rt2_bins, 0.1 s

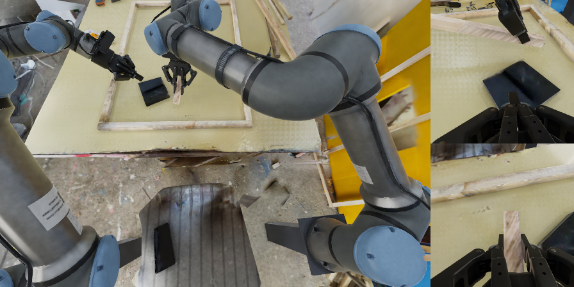R 601 65 39, -53 17 -83, 27 96 3, 25. L 677 223 37, -20 -75 -63, -98 21 6, 0. Camera 116 -9 648, 37 -8 -93, -9 -99 5

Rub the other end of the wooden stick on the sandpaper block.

0 128 127 127 128 134 127 255 128 128 128 128 128 128 255
